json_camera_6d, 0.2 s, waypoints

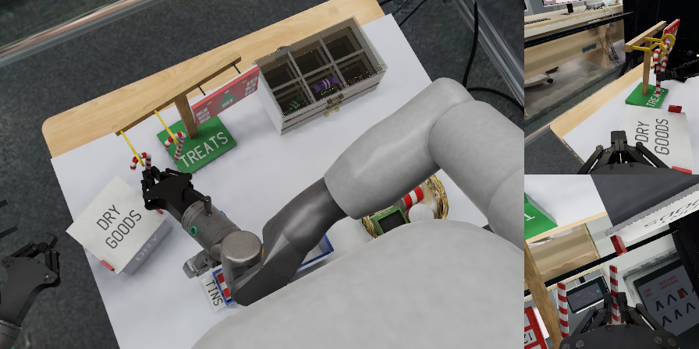R -189 0 877, -64 -48 60, -76 43 -48, 8. L -339 102 829, 32 -84 44, 94 32 -8, 0. Camera 1012, 0 -27 -96
{"right": {"position": [-0.189, 0.000, 0.877], "rotation": [0.021, 0.768, 0.640, -0.764, 0.425, -0.485], "gripper": 0.008}, "left": {"position": [-0.339, 0.102, 0.829], "rotation": [0.073, -0.446, -0.892, 0.944, 0.319, -0.082], "gripper": 0.000}}

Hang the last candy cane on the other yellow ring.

{"right": {"position": [-0.190, 0.000, 0.877], "rotation": [0.027, 0.763, 0.646, -0.760, 0.435, -0.483], "gripper": 0.000}, "left": {"position": [-0.339, 0.102, 0.829], "rotation": [0.072, -0.443, -0.894, 0.946, 0.313, -0.079], "gripper": 0.000}}
